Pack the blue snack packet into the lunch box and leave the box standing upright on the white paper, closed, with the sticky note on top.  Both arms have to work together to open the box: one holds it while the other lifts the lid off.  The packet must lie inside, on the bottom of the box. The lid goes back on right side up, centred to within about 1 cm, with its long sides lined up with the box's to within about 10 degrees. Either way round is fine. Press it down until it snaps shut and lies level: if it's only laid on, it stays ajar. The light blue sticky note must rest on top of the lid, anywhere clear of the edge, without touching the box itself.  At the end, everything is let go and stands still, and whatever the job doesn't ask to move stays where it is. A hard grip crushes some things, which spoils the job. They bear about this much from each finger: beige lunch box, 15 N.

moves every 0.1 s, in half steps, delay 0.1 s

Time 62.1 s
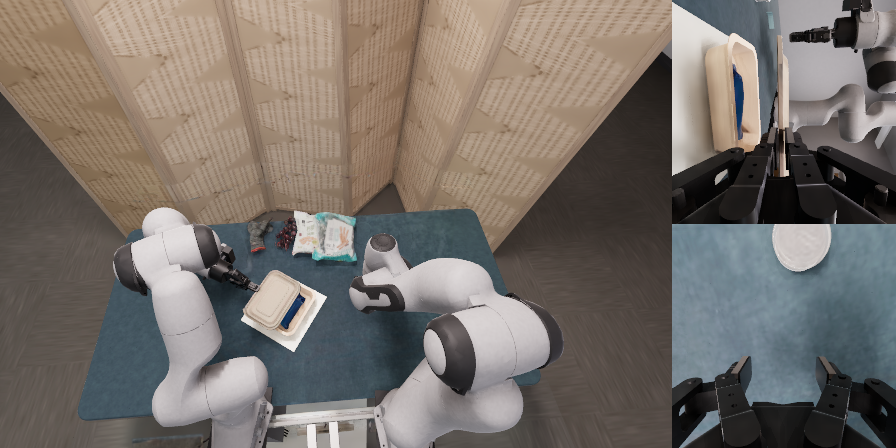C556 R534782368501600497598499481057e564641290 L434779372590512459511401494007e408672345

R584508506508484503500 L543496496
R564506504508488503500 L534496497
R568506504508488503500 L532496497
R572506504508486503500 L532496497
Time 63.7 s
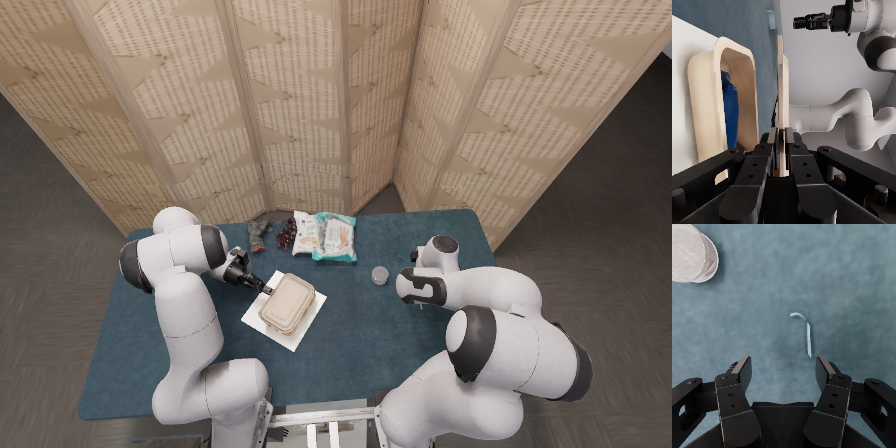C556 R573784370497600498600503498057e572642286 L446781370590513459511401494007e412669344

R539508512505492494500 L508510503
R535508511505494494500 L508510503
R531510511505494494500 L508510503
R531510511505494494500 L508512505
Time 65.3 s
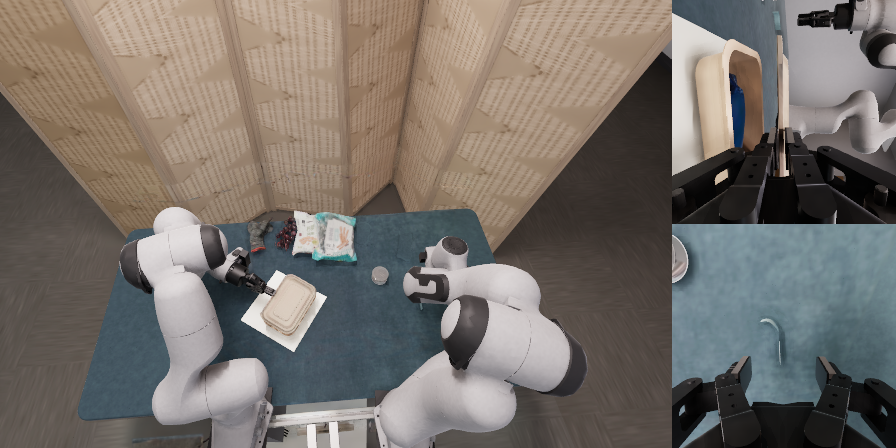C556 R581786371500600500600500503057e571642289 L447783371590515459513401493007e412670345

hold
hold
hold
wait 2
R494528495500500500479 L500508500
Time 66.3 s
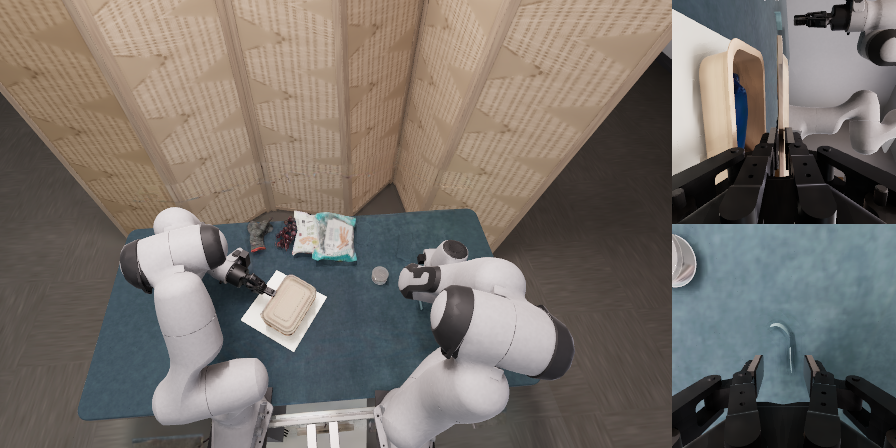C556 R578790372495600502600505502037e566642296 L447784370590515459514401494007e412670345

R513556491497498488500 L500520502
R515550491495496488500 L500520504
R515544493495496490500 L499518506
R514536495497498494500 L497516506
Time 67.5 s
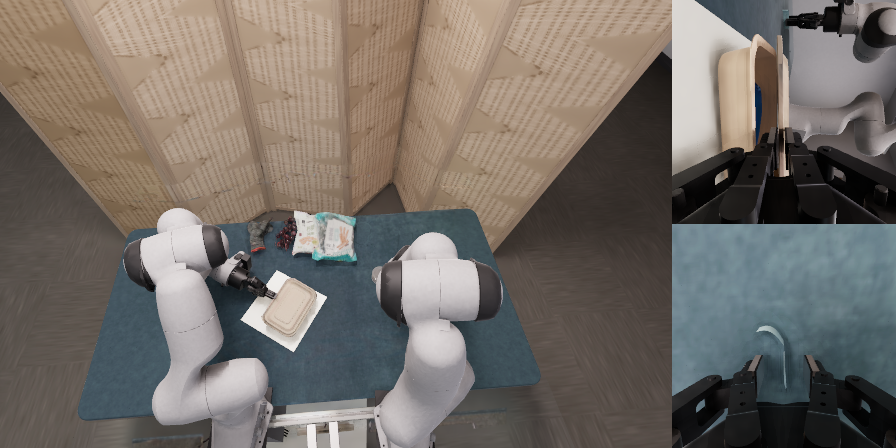C556 R580802371499600501600501502036e547647315 L447789370590515459515401496007e411673347

R500506498 L498508504506500497494
R500506498 L498506504506500497494
R500506498 L498506504506500497494
L498506504
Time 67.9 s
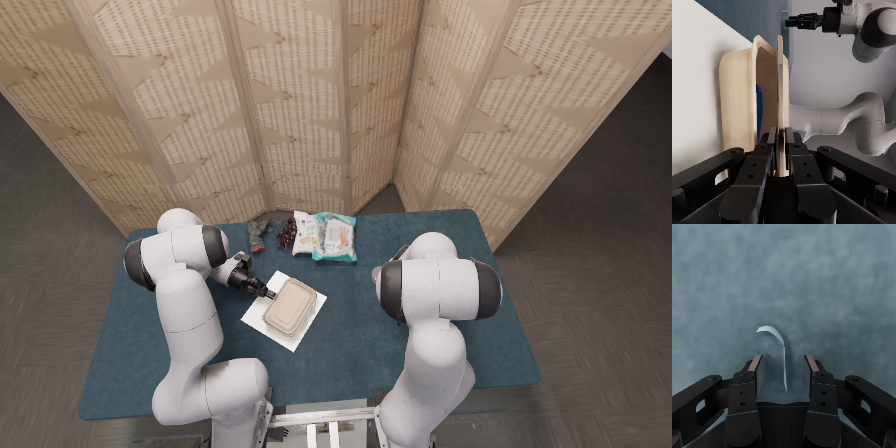C556 R580803371499600501600501502036e547648315 L447789370590515459514401495007e411674348

L498504504
L498502504
L498502504
hold
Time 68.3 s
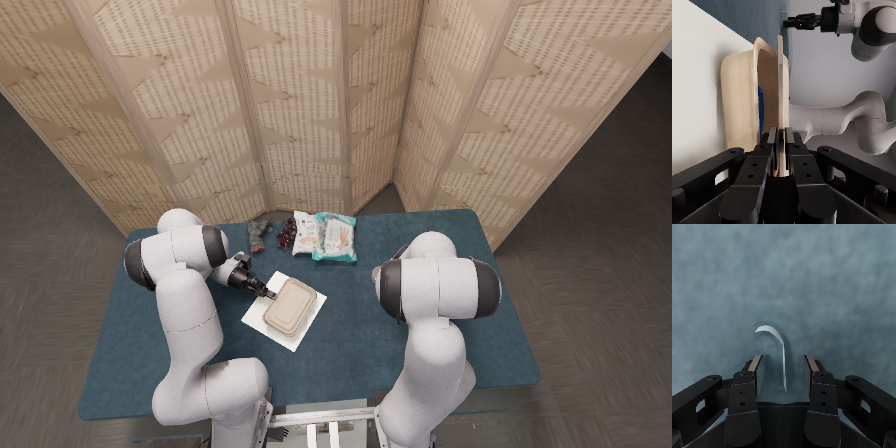C556 R580803370500600500600500502036e547648316 L447790370590515460513401494007e411674348

hold
hold
hold
R500498500500500500464 L500498500498500500514
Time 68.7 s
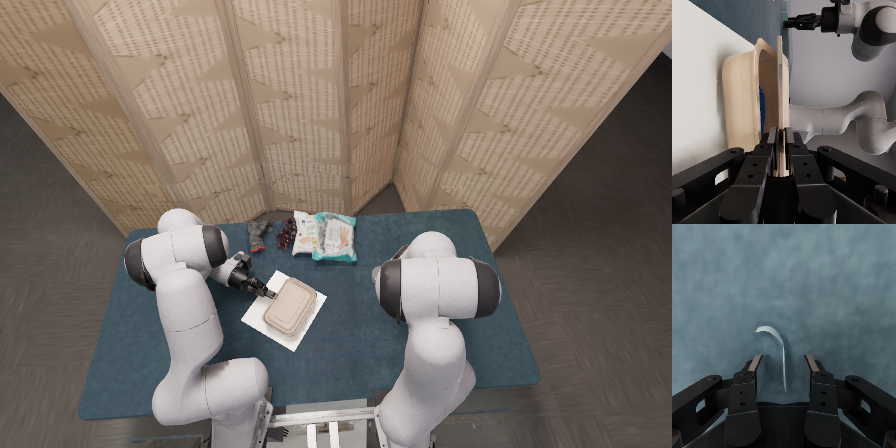C556 R580803370500600500600500502036e547648316 L447790370590515460513401493007e411675348

R500498500500500500464 L500498500498500500512
R500498500500500500467 L500498500498500500511
R500498500500500500476
R500498500500500500485 L502496496
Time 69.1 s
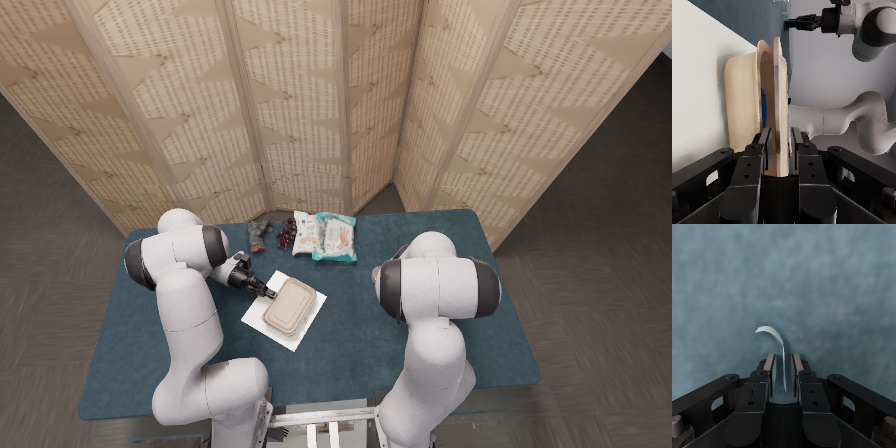C556 R580803370500600500600500502011e547648316 L447791371590515460513401493019e411675348

R500498500500500500493 L502496496
L502496496
L502496496
L502496496
L502496496
L500496496
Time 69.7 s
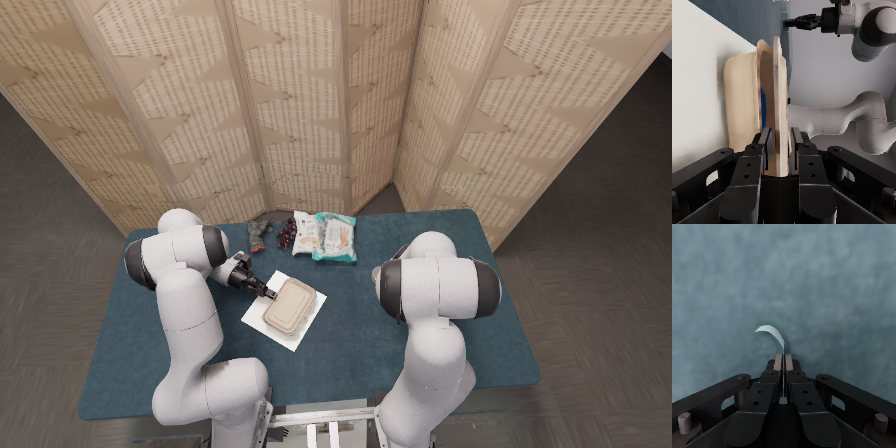C556 R580803371500600501600500502002e547648316 L447791371590514460513401493019e411675348

L500498496
hold
L490498503
L479498508
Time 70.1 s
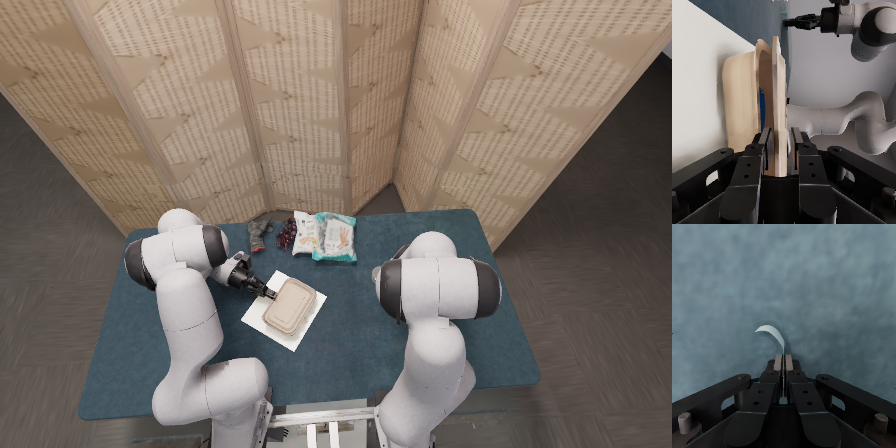C556 R580803371500600501600500502002e547648316 L447790371590514460513401494019e411675348

R498486498 L466490517503500506500
R498472498 L454482524507502513500
R494452497 L458462520512506525500
R484436495499502506499 L469442511517508538500
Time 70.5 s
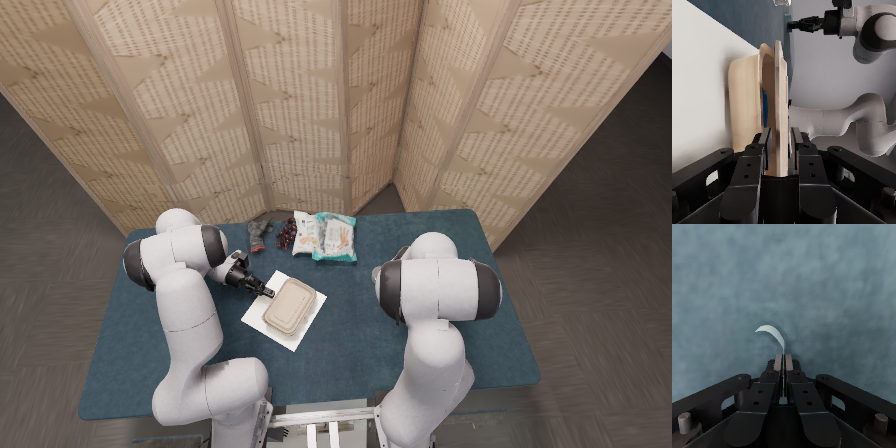C556 R582801371503600500600497504002e548647314 L444790373591516461515401493019e411673347

R477416492501504510499 L486434503522510546500
R469404487501506514499e695474315 L505430490525510552500
R471396487503506514499e688488308 L531450471522510546500
R479386490505508514499e664502306 L550472456519508538500
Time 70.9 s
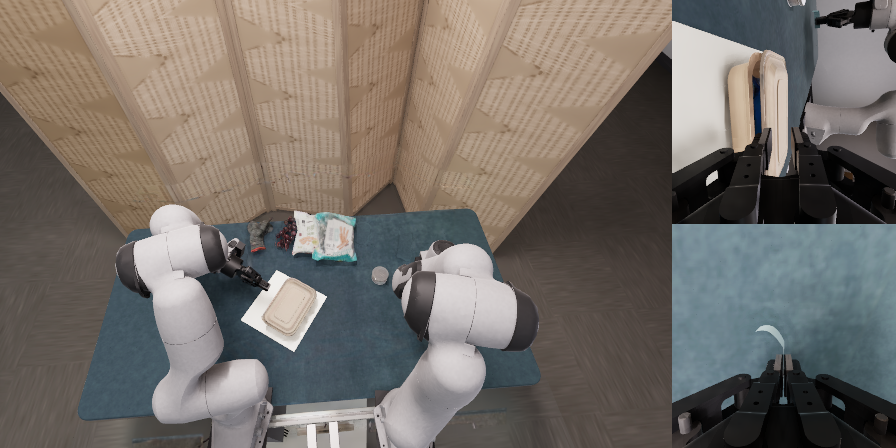C556 R582793371505600497600495506002e559643301 L442782376584536460532407484019e415663339

R488404499509508513499 L559494445515506531500
R494430503509508511499 L557510445514504527500
R496460502505506507499 L542510458510502521500
R496482496 L537506467511500517500
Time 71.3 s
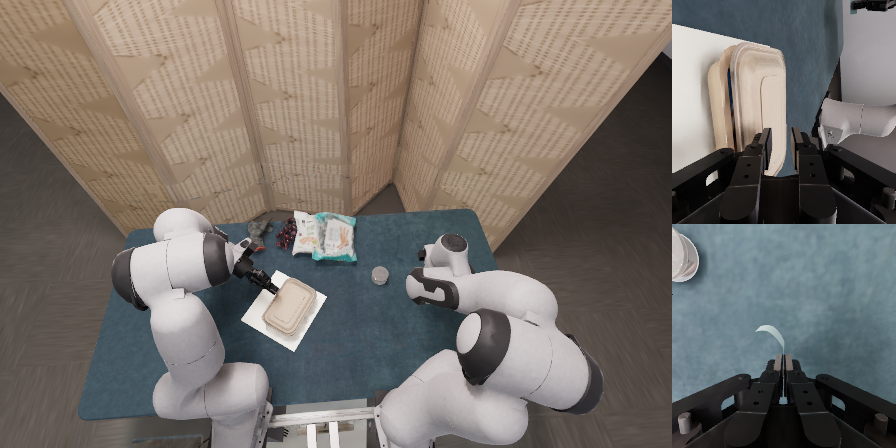C556 R580782371500600500600500505002e576643283 L449780371578548459543412478019e422653329

R499492494 L532504477511500515500
R501494492 L532502481511500515500
R503494494 L529502485511500513500
R503496494 L525500486509500513500
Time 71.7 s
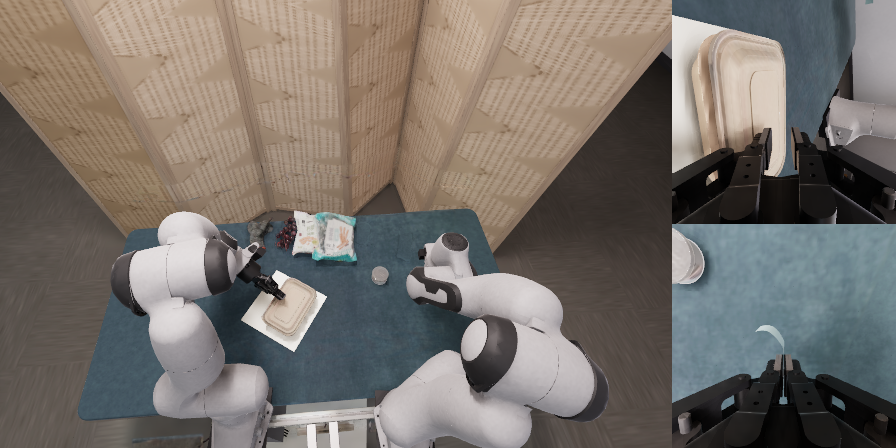C556 R579780371499600501600501504002e577643281 L455782367574554459548416476019e425650324

R502496496 L521500490509498511500
L519500492509498511500
L517500491509498511500
L519500492509500511500
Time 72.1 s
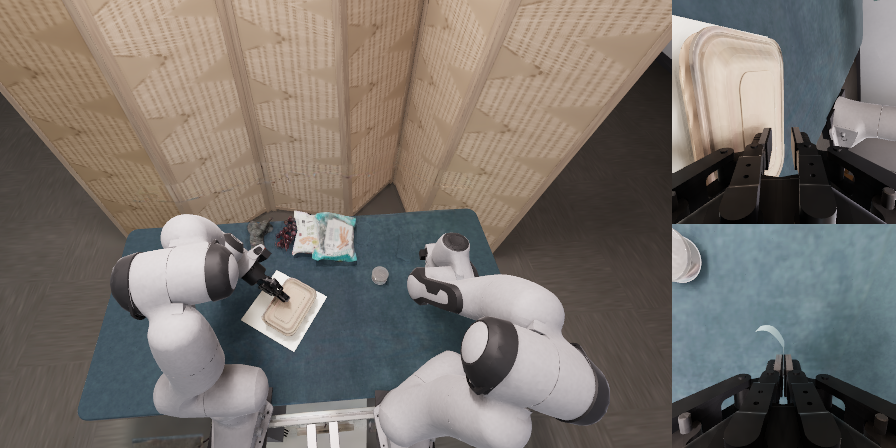C556 R580780370500600500600500502002e577643280 L458782365572557460551418474019e427649321

L515498493507500509500
L510498497507500507500
L506498499507498507500
L502498502506498505500
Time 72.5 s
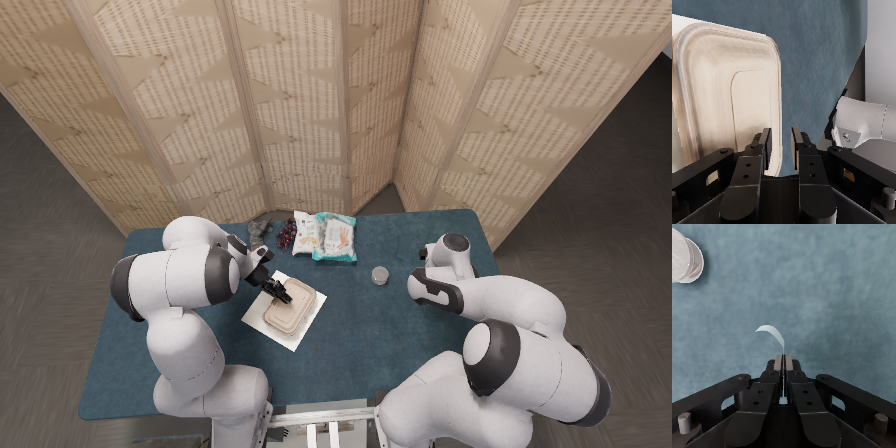C556 R580779370499600501600501503002e578643279 L460783363570559460552419473019e428648319

L502498502506498505500
L502498502506498505500
L502496500506500505500
L502496498
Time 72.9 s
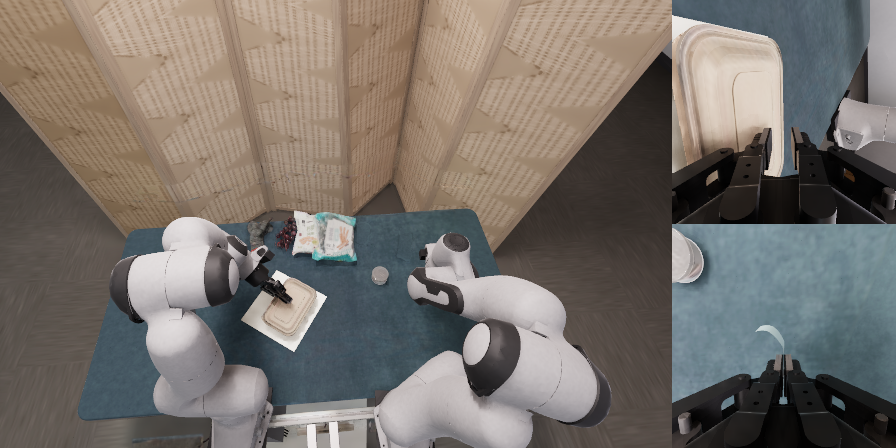C556 R580779370499600501600501503002e578643279 L460783364570560462553420472019e428647318

hold
hold
hold
hold
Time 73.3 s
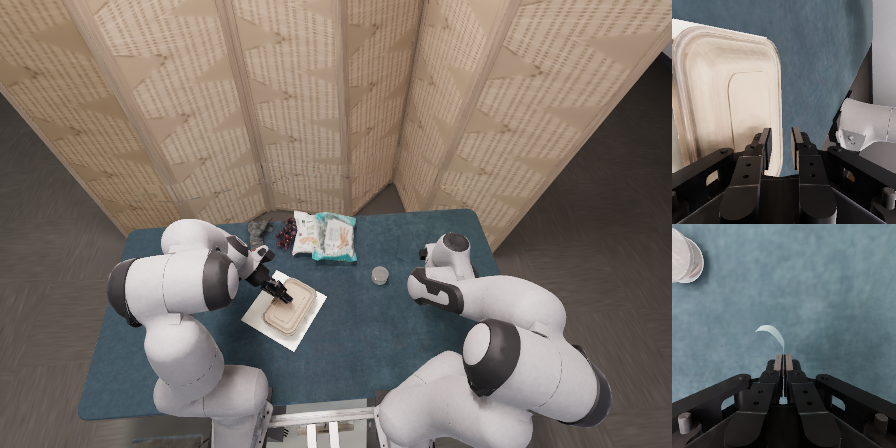C556 R580779370499600501600501503002e578643279 L461782363569562463554421471019e428647316

hold
hold
R472502499 L500512502500500500481
R446502497 L500524502500498500481
R418502495 L502528502498498500485
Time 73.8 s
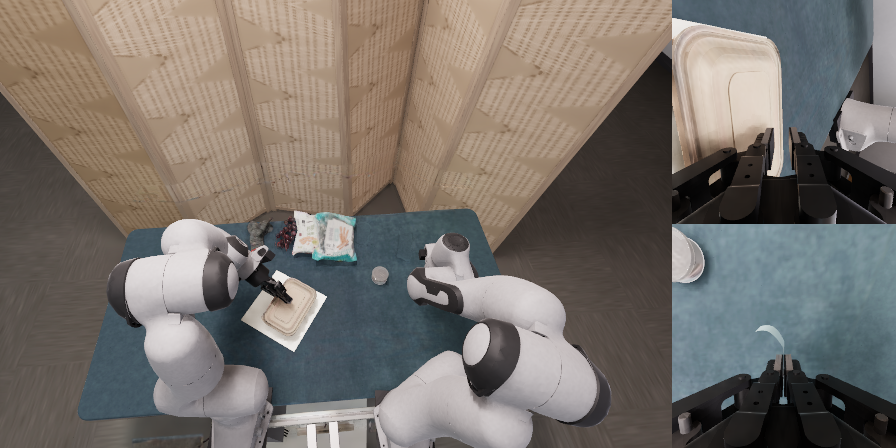C556 R579779370500600500600500503002e577643279 L461782363569562463555422471011e428647317

R402502495 L504530502498500498494
R400500495 L504530502
R400500495 L504528504
R400498495 L501524508
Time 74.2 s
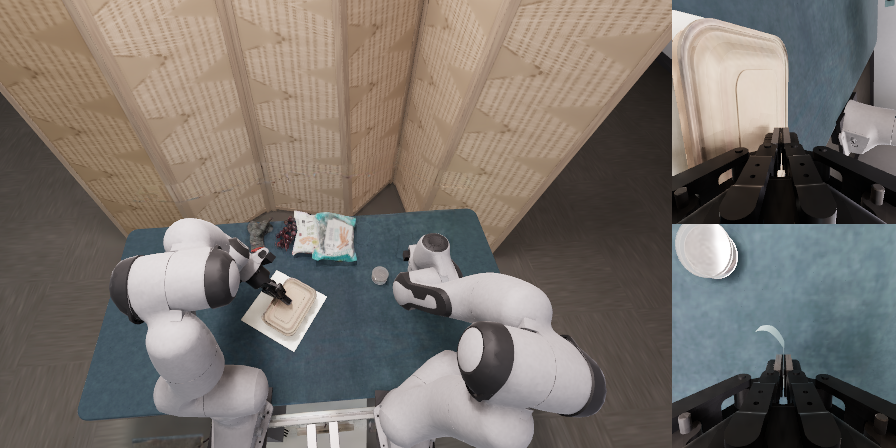C556 R566780369501600499600499504002e576643280 L461785363569562463556422473001e428647318

R396498497 L501522508
R420498499502504504499 L501518510
R418500499501504506499 L501516510
R414500498501504506499 L501516510
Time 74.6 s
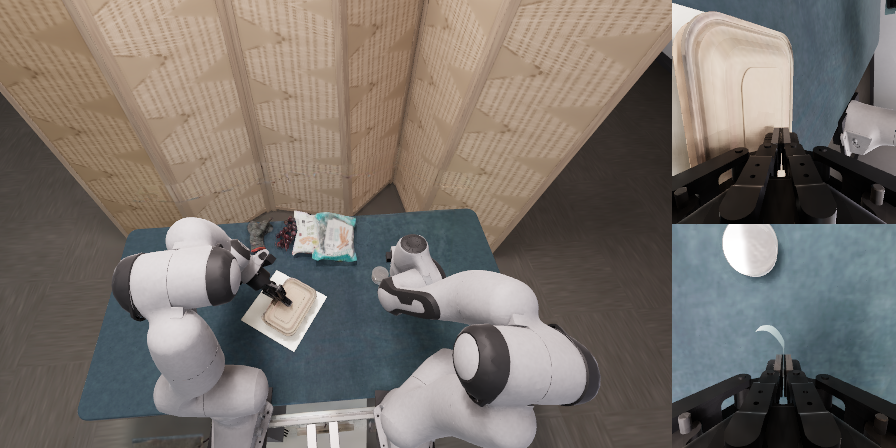C556 R553780368502600500600498504002e574642282 L461787362569562463556422473001e428648320

R402502497501504506499 L499518510
R420504497501504506499 L501516510
R418506499501504506499 L499518510
R414508498502504504499 L499520510
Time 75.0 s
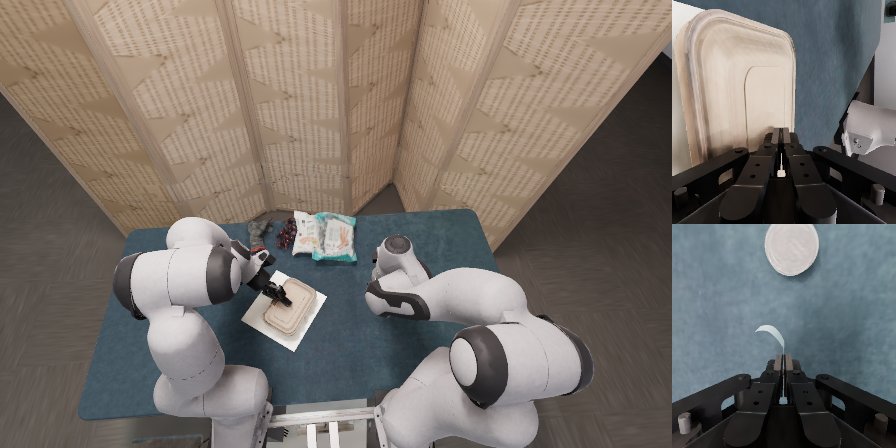C556 R541779367502600500600499505002e573642283 L461788362569562463556422473001e428648320

R402508499502504504499 L499522510
R421508503 L499518512
R423510505 L499520512
R431508510 L497518512
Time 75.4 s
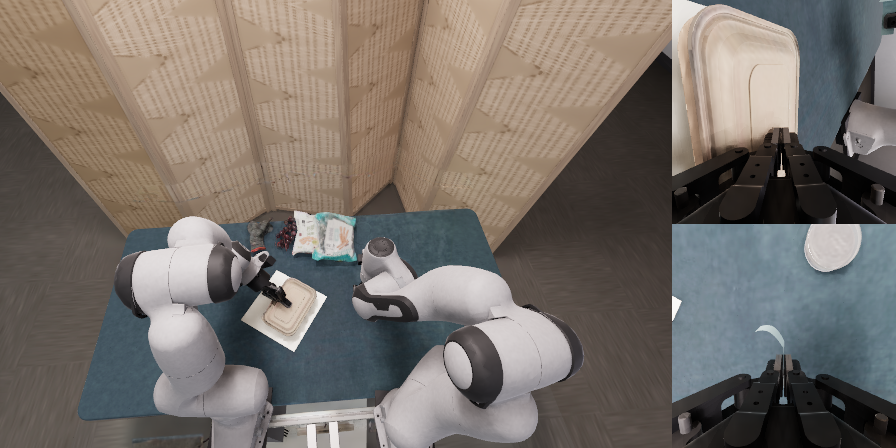C556 R530779365501600500600499505002e570641286 L460789362569562463556422473001e428649321

R431508512 L497518512
R435506512 L497520512
R451508512 L497520512
R457508512 L495522512
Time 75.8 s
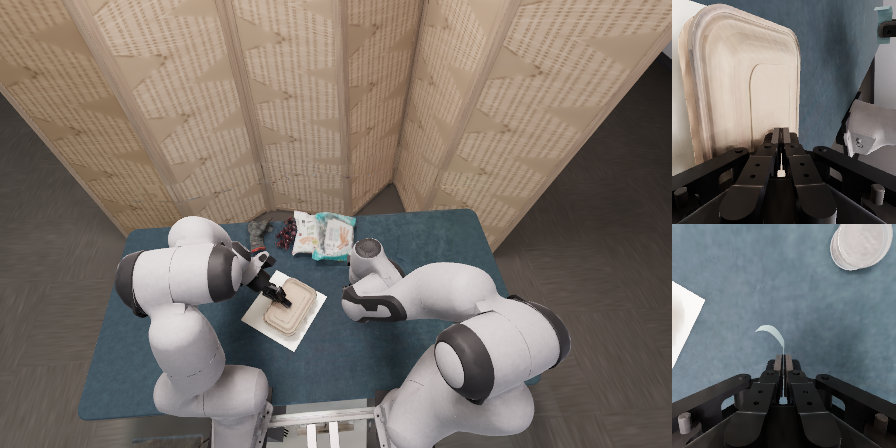C556 R521779364501600500600499505002e567641288 L460789362569562463556422473001e428649322

R461508513 L495524512
R463506513 L495524510
R463506513 L493526509
R465506513 L493526509
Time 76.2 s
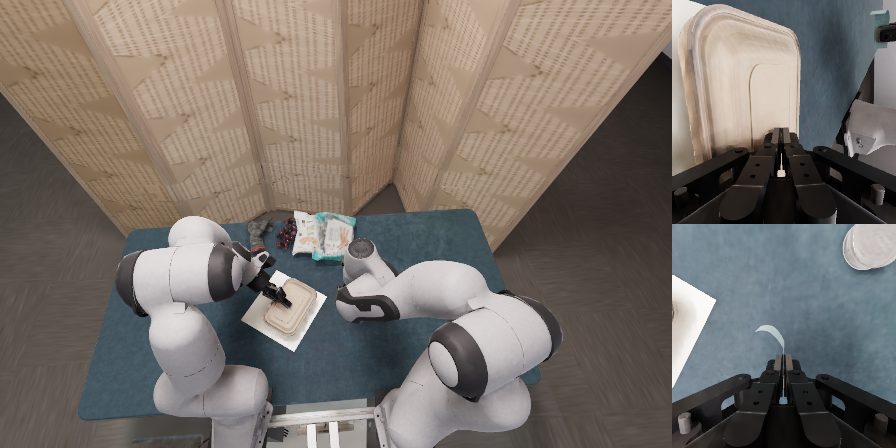C556 R518780364501600500600499505002e564641290 L460789362569562463556422473001e428649322

R465506511 L493526509
R465506511 L493528509
R469506511 L493528509
R475506512 L493526509
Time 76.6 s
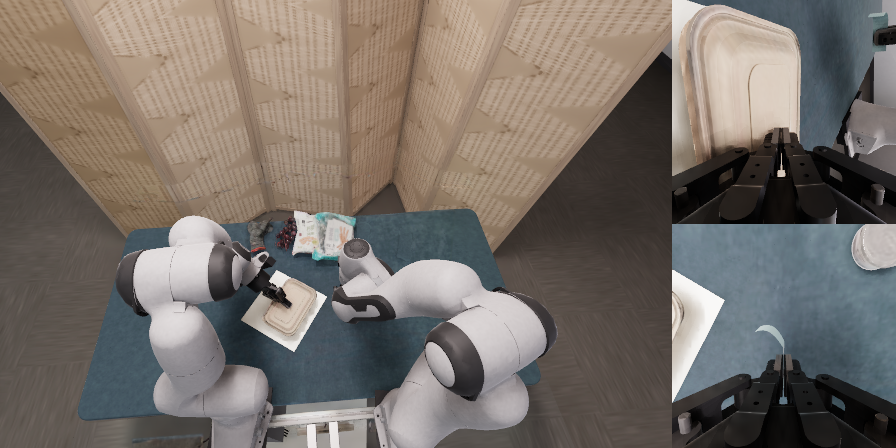C556 R515780364501600500600499505002e563641290 L460790362569562463555421472001e428649322

R479506512 L495524508
R483506513 L497518508
R483506513 L497516508
R487506511 L497516508
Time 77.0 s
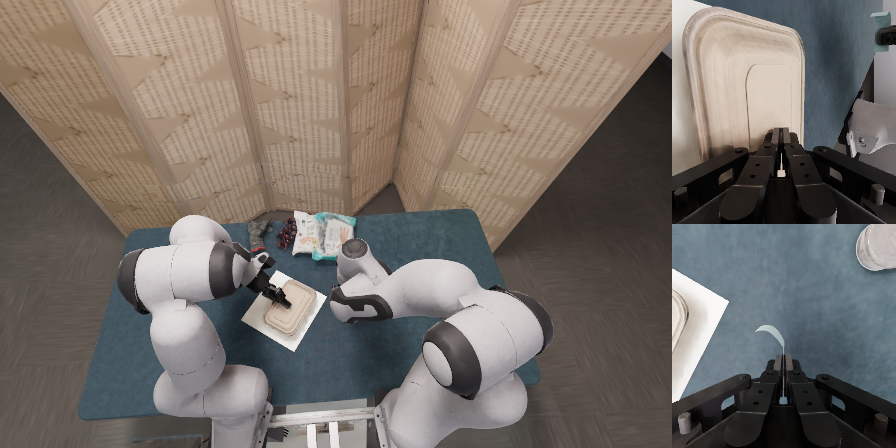C556 R513780365500600500600500504002e561641291 L460791362569562463555421472001e428650324

R491504507 L497516508
R496504504 L497516508
L497516508
L497516508
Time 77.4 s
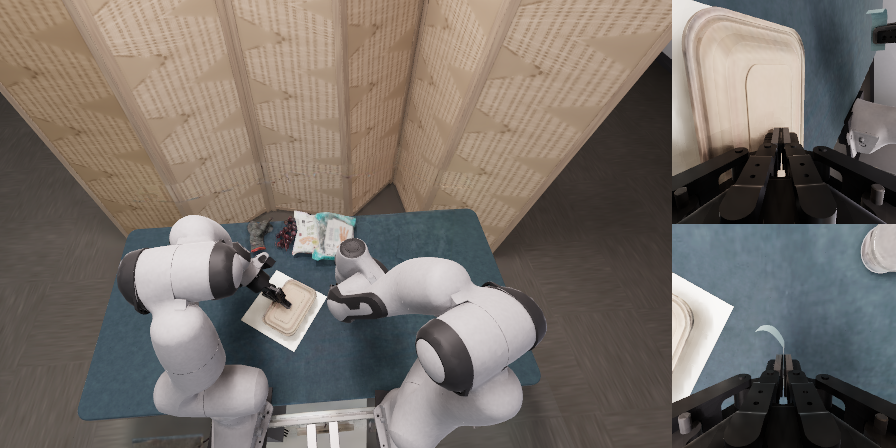C556 R512781366500600500600500502002e559641292 L460791362569562463555421472001e428650324

L497516508
L497516508
L497516508
L497516508
L497516508
L497516508
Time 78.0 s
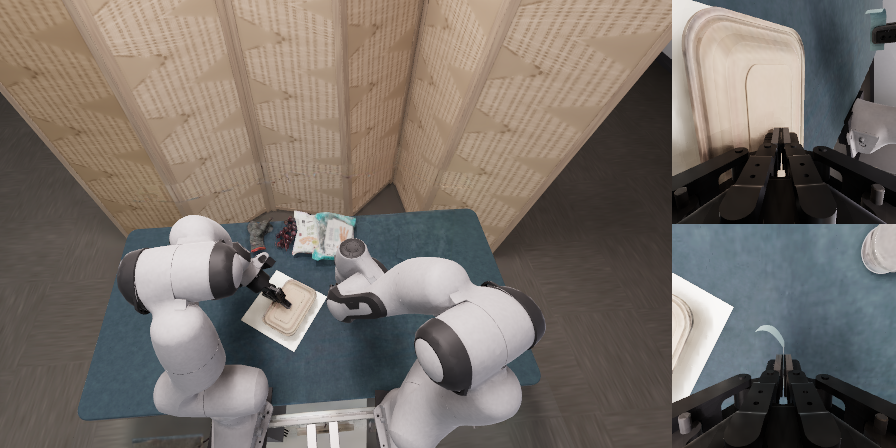C556 R512781366500600500600500503002e559641293 L460791362569562463555421472001e428650324

L497516508
L497516508
L503496510
L509476515
L509460515
L507446513
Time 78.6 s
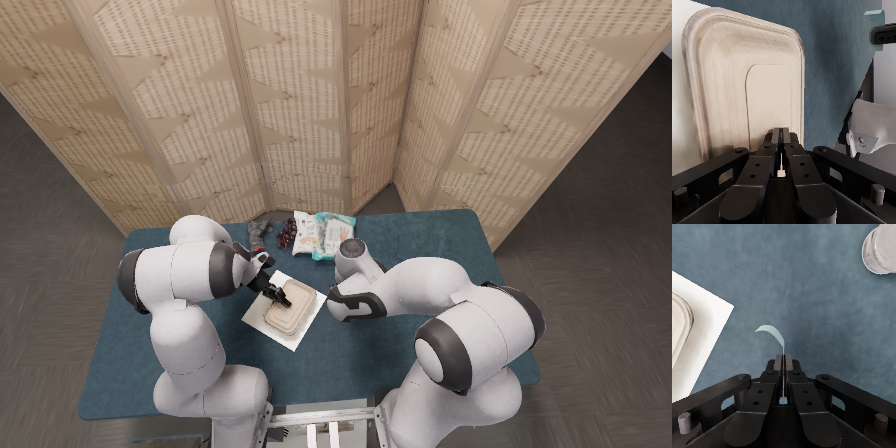C556 R512781366500600500600500503002e559641293 L460791363570562463555421471001e428650323

R478498498 L501424510
R454502496 L491406505
R426504493 L465406513
R408508494 L440416521
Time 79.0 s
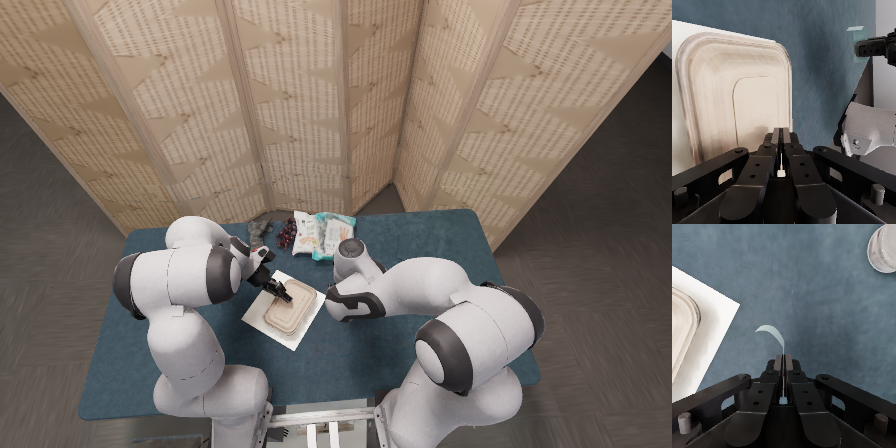C556 R508780365498600500600502503002e558641293 L461784366570562464554421470001e428648320

R410512498 L430430524
R410518500501502494499 L423442525
R407522504501504492499 L423450525
R403524503501504492499 L423452527494500501499
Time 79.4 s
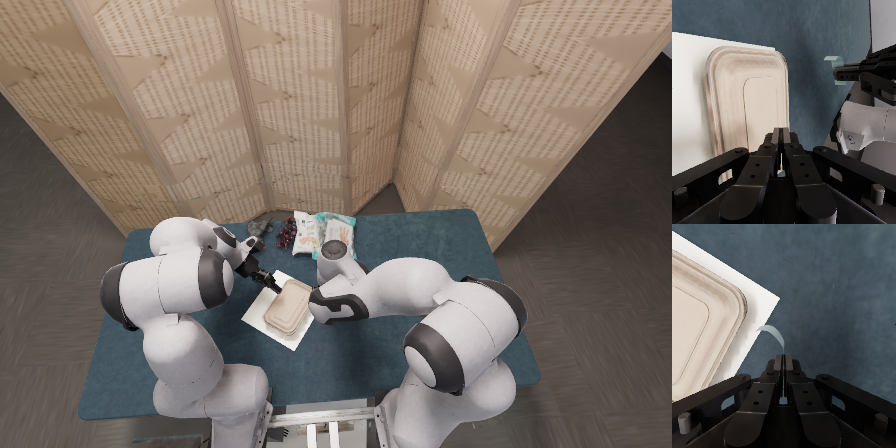C556 R497779363496600500600504505002e554641294 L453777370570562465554422470001e426646316

R429522506501504492499 L444462517492500501499
R427522506501504492499 L442464519492502499499
R423522505501506494499 L436464520492504499499
R415520502501506494499 L427464526492504499499
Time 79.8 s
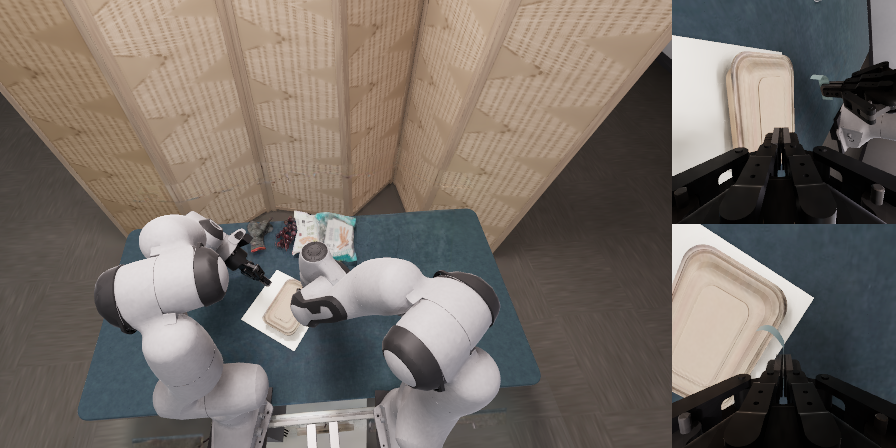C556 R483780362497600500600503505002e544642296 L443772375570563467555422470001e423647316

R436518502501504494499 L442472519492502499499
R444520503501504492499 L444472517492502499499
R452520502501504492499 L451474512492504499499
R456518502499506494499 L451474510492504499499
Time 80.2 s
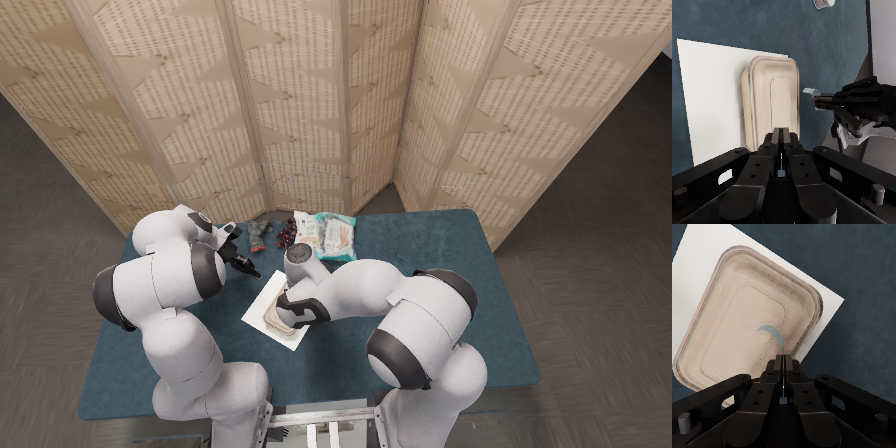C556 R473781362497600501600503505002e537643297 L435769380571563467555422470001e421648318

R458516500499506494499 L453474510492504499499
R468514499499504494499 L461478505492504499499
R472514499499504494499 L472482499492504499499
R474514498499504494499 L481484492492504499499
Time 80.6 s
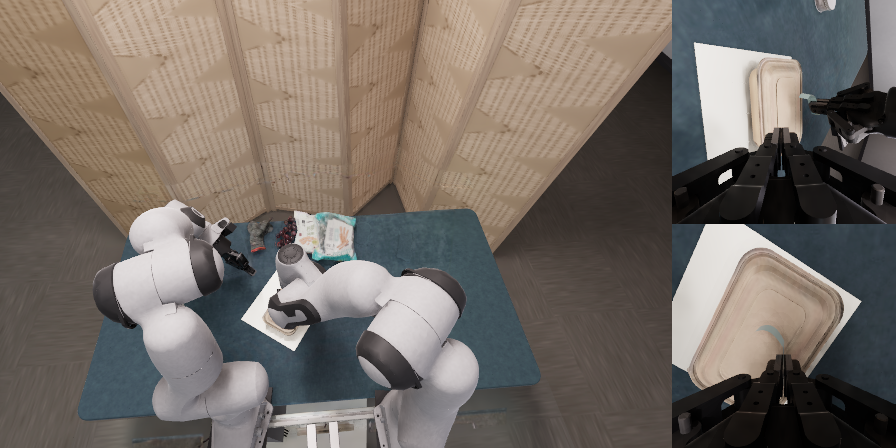C556 R468782362497600501600503505002e533644298 L430767382571563467555422470001e420649320

R476514496497504494499 L485486489492506499499
R476514496497504494499 L487486487492504499499
R476514496497504492499 L487484489492504501499
R476514496497504492499 L487484489494504501499
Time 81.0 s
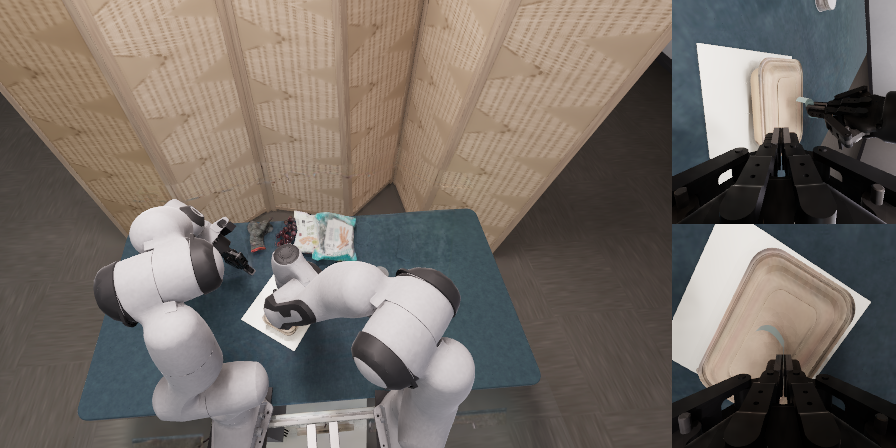C556 R465782362496600501600504505002e531645298 L429767383571562466555422470001e420649321

R482512496497504492499 L489486491494502501499
R488512495499506494499 L492490495
R492512495499506494499 L496494498
R496512496499506494499 L500498498
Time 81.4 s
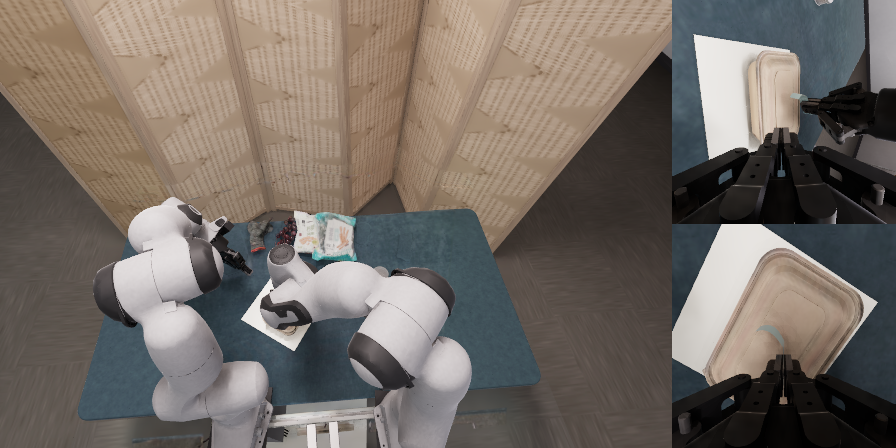C556 R463782362497600501600503505002e529646298 L428765382570562463555421472001e419649321

R496512496499504494499
R496512496499504494499
R496510498499502494499
R498508500
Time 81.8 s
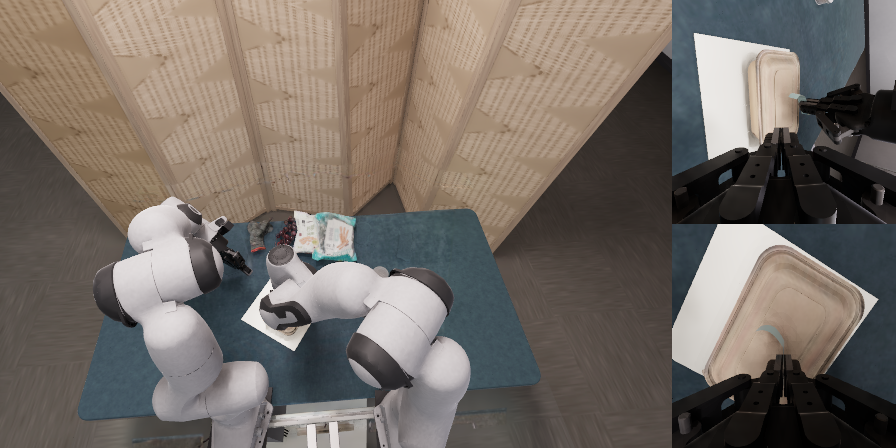C556 R463783362498600501600502503002e528646298 L428765381570561463555421472001e419649321

R498504502
hold
hold
R502496500
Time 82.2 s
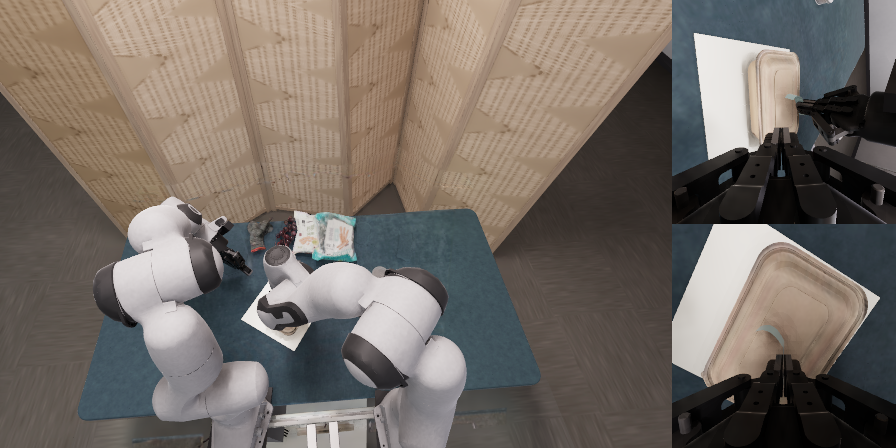C556 R462784362500600500600500503002e527647299 L428765381570561463555421472001e419649321

R504496500
R504498500
R504498500
R504498500
R504498500
R504498500
R504506500
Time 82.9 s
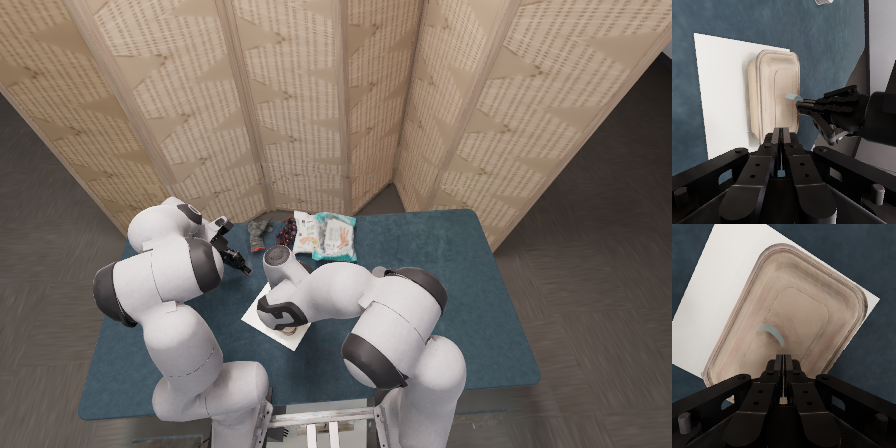C556 R462784362500600501600500503002e526647299 L428765381570561463555421472001e419649321

R504514500
R504518500
R504524500
R502528502
R500526504
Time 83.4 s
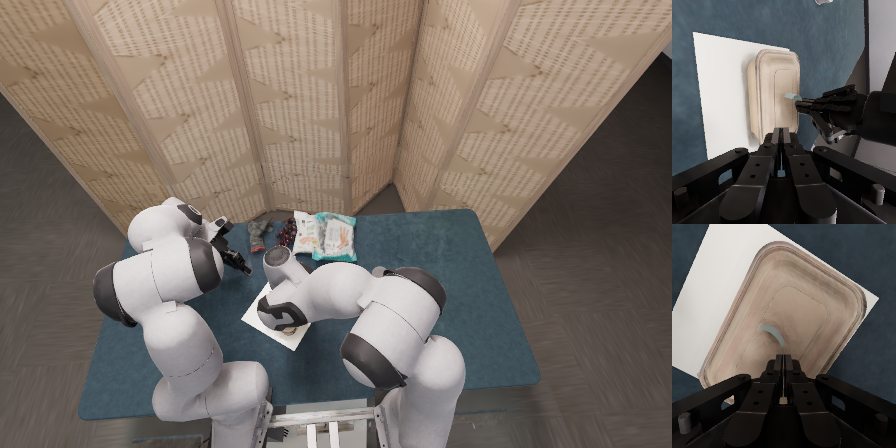C556 R463785362501600500600499503002e526647299 L428765381570561463555421472001e419649321

R498526504
R493524505
R491520505
R491516505501502506499
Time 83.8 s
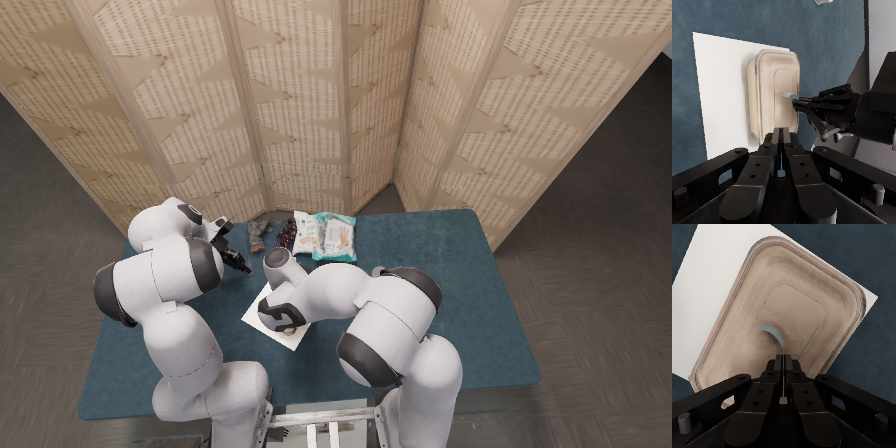C556 R464787361502600500600498503002e525648299 L428765381570561463555421472001e419649321

R491514507499502506499
R491512507499502506499
R491510507501502506499
R490510505501500506499
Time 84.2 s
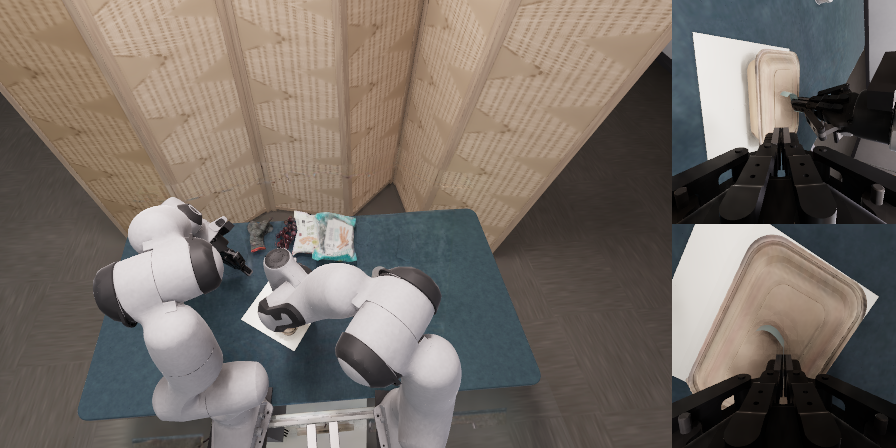C556 R464788361502600500600498503002e524648299 L428765381570561463555421472001e419649321

R491510505
R496508504
R500504502
hold
